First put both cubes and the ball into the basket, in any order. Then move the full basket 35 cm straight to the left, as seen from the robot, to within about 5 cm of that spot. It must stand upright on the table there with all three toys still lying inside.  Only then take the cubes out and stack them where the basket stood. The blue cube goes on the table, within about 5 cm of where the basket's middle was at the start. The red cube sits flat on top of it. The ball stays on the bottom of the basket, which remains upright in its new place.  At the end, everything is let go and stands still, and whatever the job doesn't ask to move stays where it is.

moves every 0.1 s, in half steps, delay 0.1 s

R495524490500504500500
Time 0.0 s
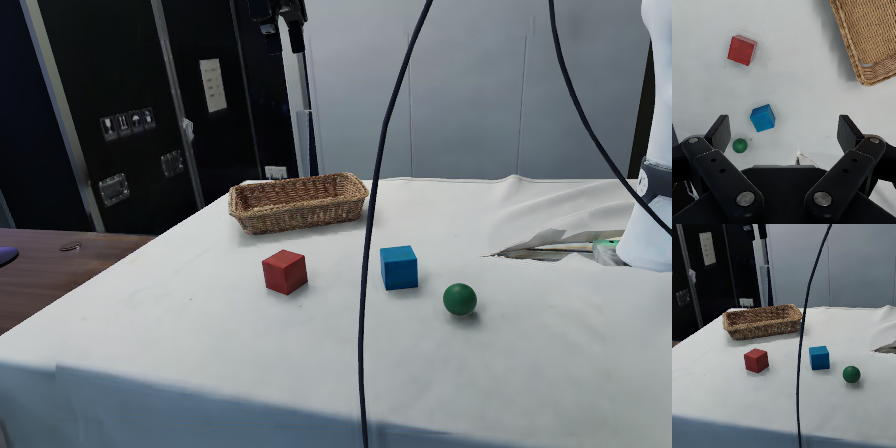C522 R483502430506600495530503595087e591417395

R492546479501506501500
R489566471501508501500
R489564471503510503500
R490558475503510503500
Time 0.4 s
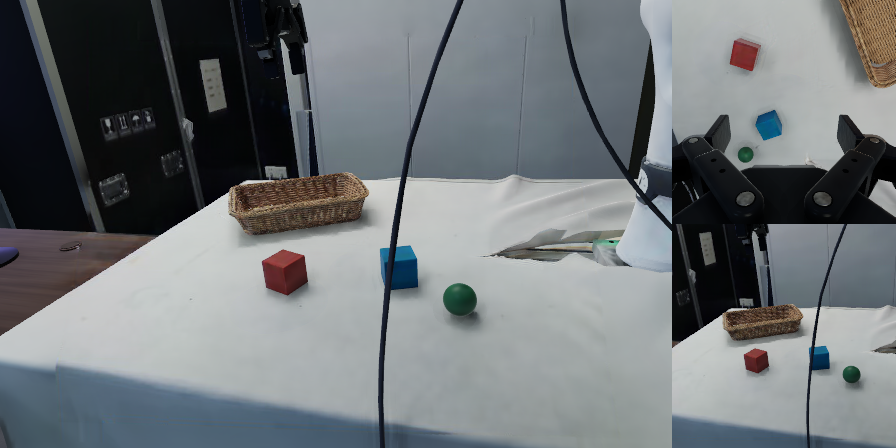C522 R482512426506600495535502594087e590417395

R489558476503510503500
R489562474501512501500
R487562472501512501500
R489560474502512504500
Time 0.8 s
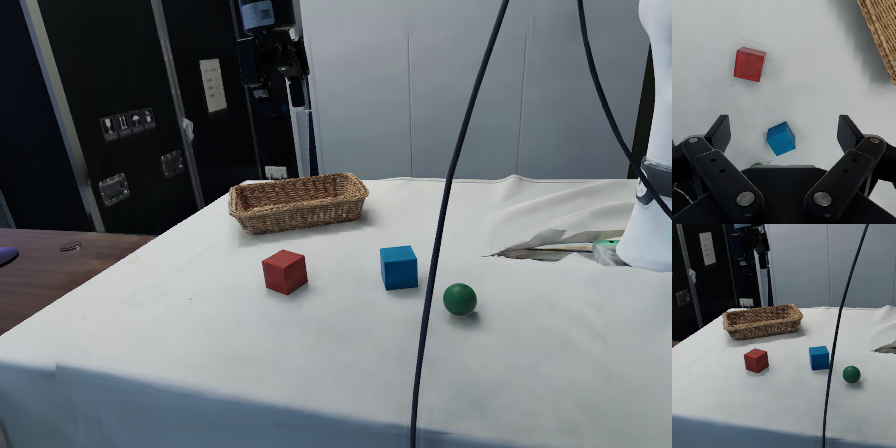C522 R480524421505600496542501591087e587418394

R489560474502512504500
R489560474503512503500
R489562474501512501500
R487562475503510503500
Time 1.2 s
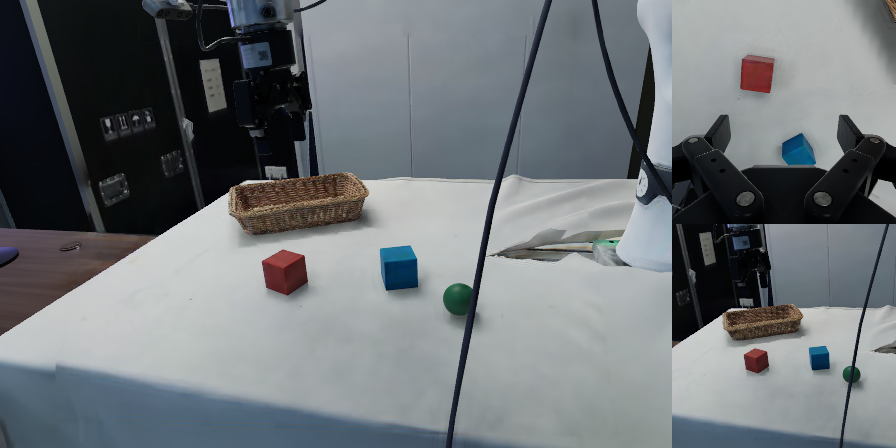C522 R478537415503600497550501587087e582420393

R492562476503510503500
R490562478501512501500
R490560478501512501500
R492536488500506503500
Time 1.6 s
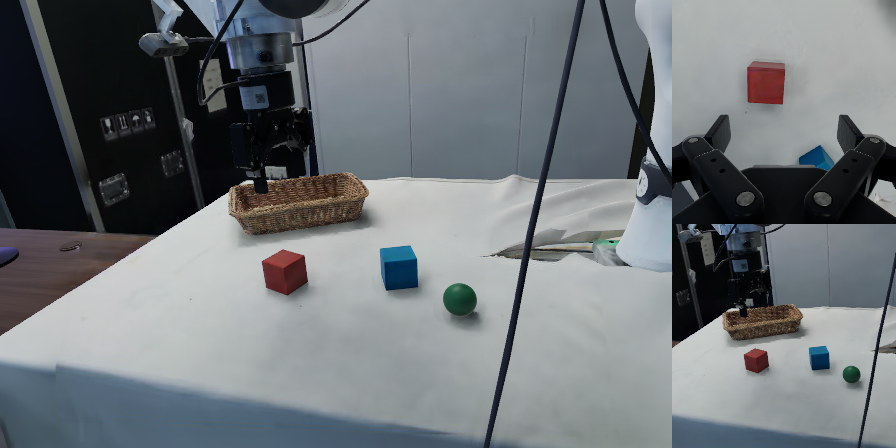C522 R476550411502600499557500582087e576423392

R494530489500504503500
R495526490500506503500
R495536487
R497530489501504501500
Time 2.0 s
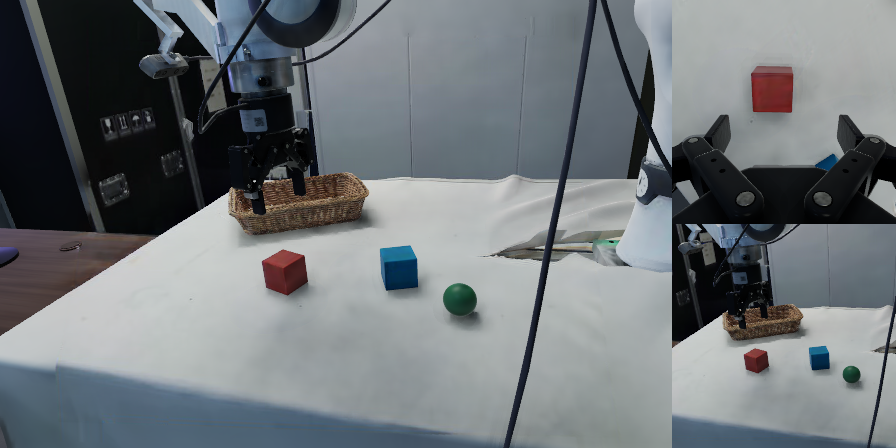C522 R475557409501600499560500580087e572425392

R495518493
R496512496
R497516497500502500500
R497518494
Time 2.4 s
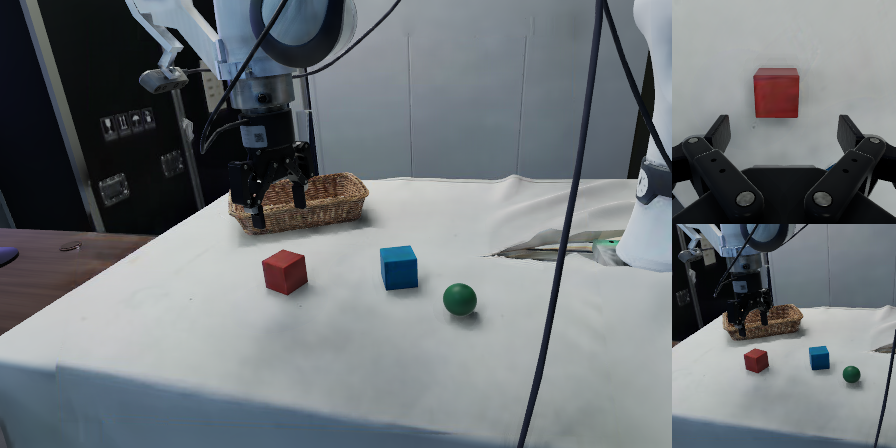C522 R475561407501600500561500579087e569426391

R497514494500502500500
R497512494501502501500
R497514494
R497510497
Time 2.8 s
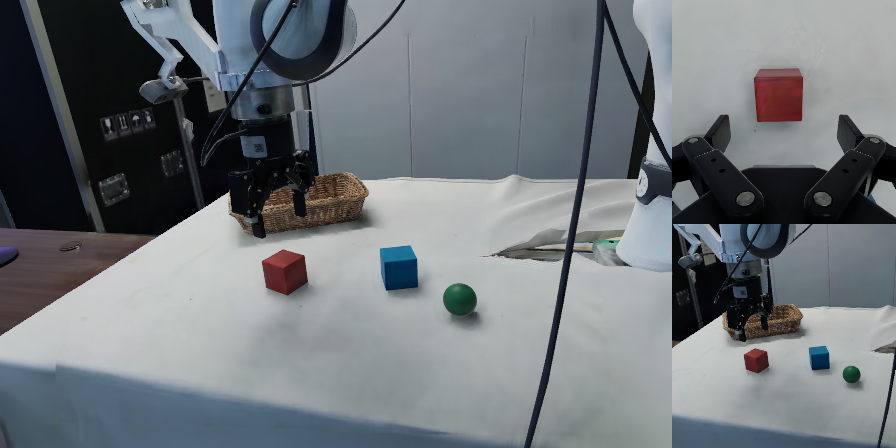C522 R475564406501600500562500578087e568428391

R500504500
hold
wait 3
R498522496
R498544493
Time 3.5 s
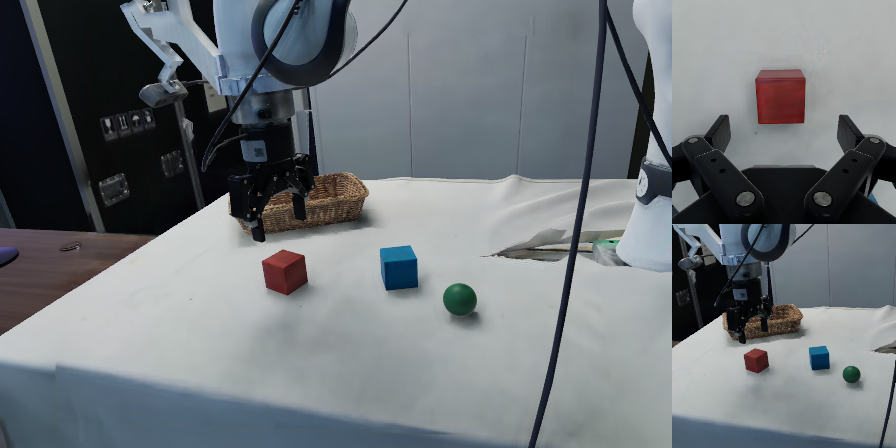C522 R474565406500600500562500578087e567428391

R497540492
R497534494
R496522499
R497532500
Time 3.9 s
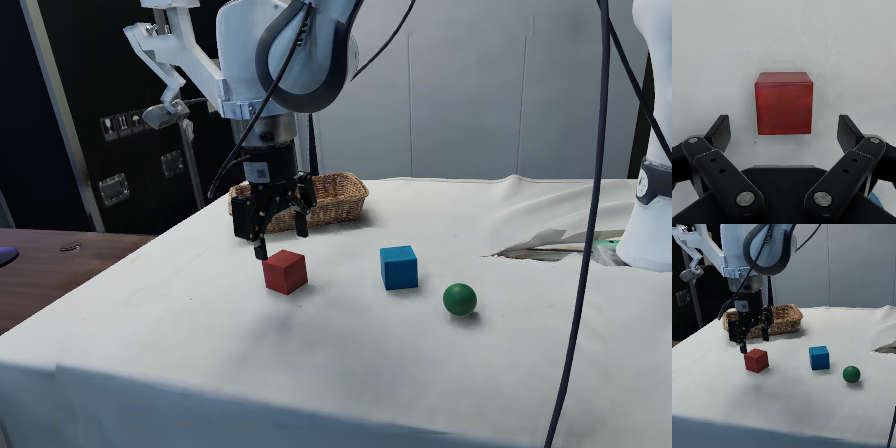C522 R474572405500600501563499578087e563431390

R497526500
R496516499
R497510497
R499518499
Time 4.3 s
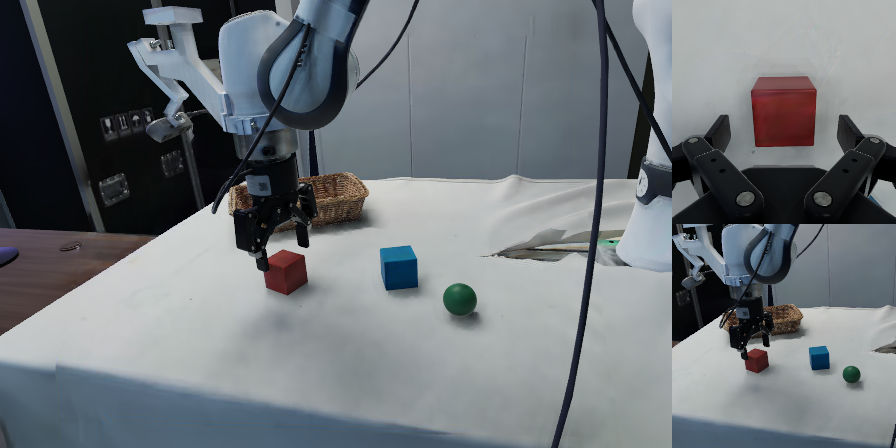C522 R474577405500600501563499578087e560433390

R499520499
R497512500
R499508499
R499512499
